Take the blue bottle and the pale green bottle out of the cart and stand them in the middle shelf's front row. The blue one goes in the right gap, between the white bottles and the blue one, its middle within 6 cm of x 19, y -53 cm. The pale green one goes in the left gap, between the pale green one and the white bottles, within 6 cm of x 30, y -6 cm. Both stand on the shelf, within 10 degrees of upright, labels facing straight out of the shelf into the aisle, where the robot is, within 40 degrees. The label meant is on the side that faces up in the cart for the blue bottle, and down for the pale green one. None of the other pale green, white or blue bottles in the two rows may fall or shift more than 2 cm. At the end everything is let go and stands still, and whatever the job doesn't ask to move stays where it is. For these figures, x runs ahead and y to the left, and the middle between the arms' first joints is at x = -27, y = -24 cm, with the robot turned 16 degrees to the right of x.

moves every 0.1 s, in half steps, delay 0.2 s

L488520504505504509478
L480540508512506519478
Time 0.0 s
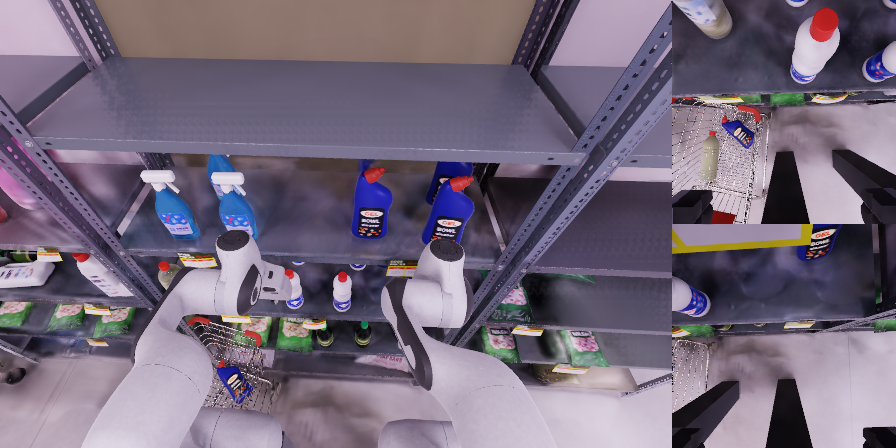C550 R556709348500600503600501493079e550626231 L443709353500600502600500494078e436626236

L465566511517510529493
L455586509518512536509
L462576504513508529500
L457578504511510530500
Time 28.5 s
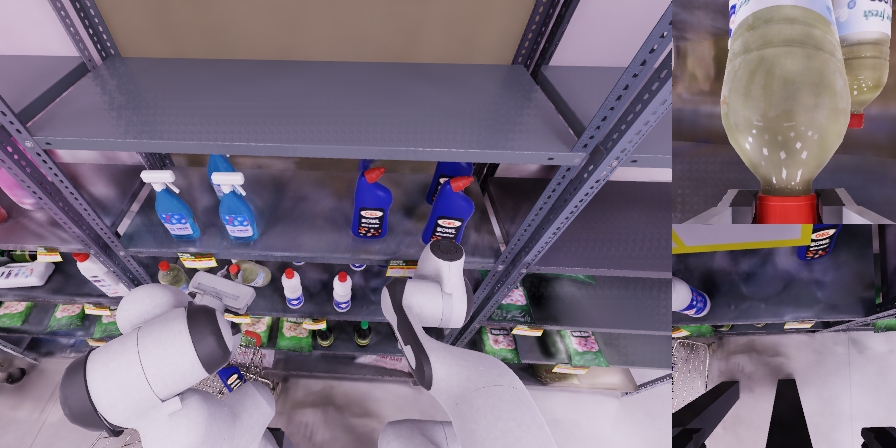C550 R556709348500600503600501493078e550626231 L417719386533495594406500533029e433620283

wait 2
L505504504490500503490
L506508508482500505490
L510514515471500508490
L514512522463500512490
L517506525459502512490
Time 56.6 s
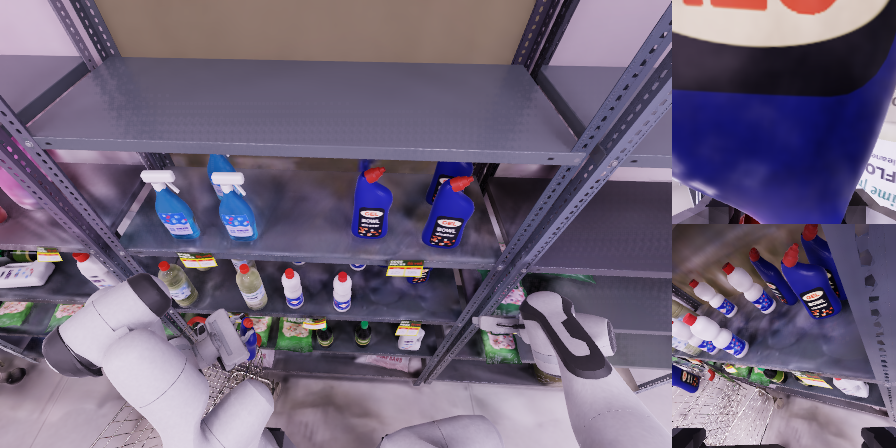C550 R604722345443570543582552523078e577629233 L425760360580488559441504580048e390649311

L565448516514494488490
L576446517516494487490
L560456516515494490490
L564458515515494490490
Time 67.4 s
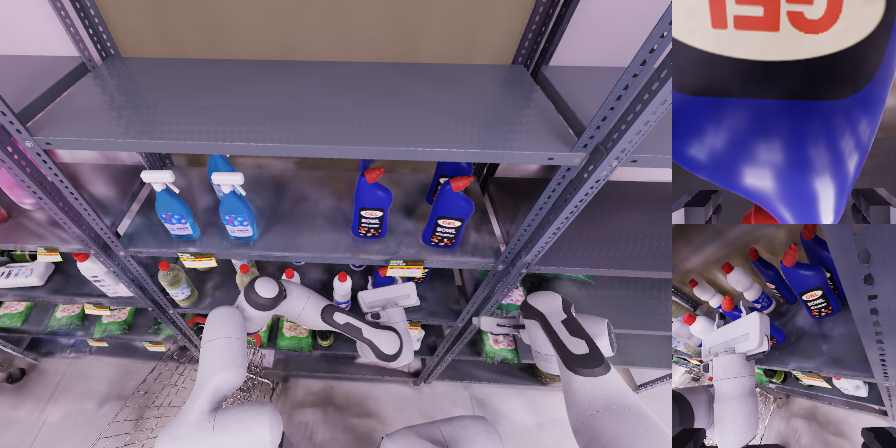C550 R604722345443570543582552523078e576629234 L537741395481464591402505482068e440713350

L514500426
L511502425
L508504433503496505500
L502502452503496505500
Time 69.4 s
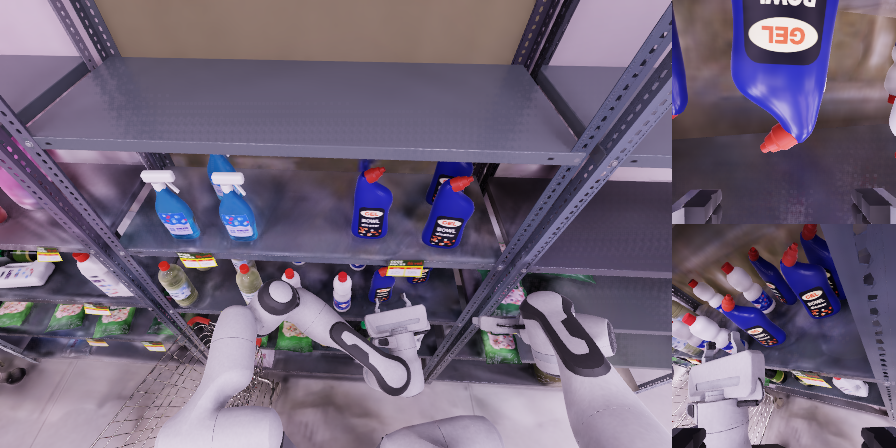C550 R604722345443570543582552523078e576629234 L542741374481463591402505481068e449715349

hold
hold
hold
hold
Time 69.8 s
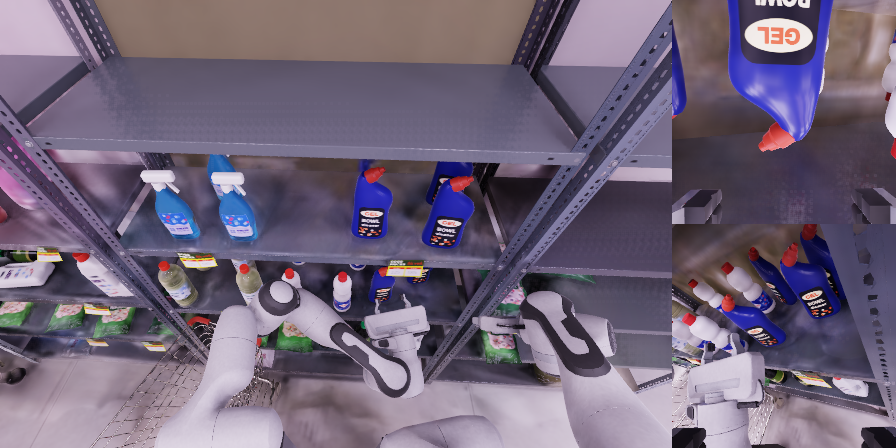C550 R604722345443570543582552523078e576629234 L542741374481463591402504481068e449715349

hold
hold
hold
hold
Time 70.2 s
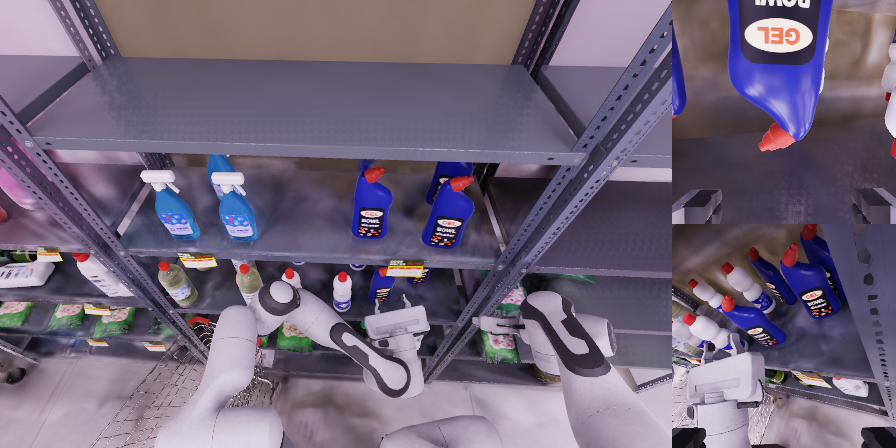C550 R604722345443570543582552523078e576629234 L542741374481463591402504481068e449715349

hold
hold
hold
hold
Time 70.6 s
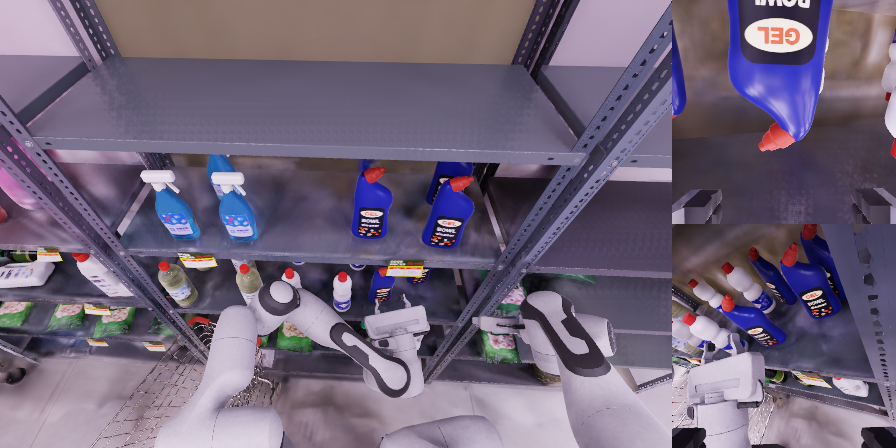C550 R604722345443570543582552523078e576629234 L542741374481463591402504481068e449715349

hold
hold
hold
hold
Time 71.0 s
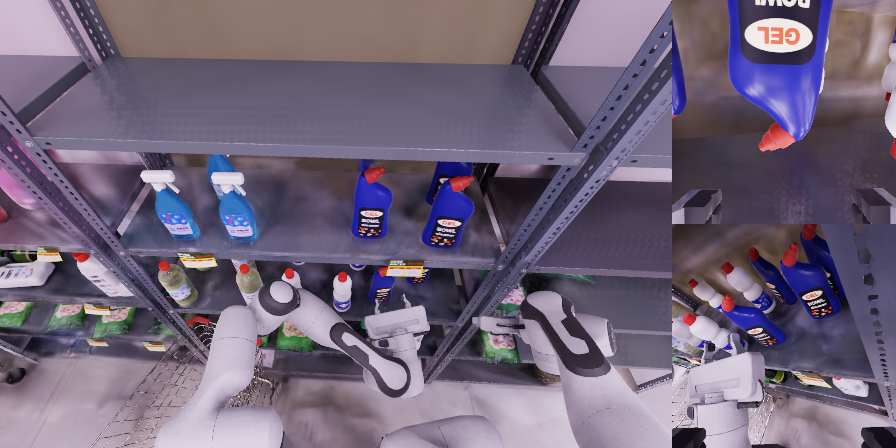C550 R604722345443570543582552523078e576629234 L542741374481463591402504481068e449715349

done
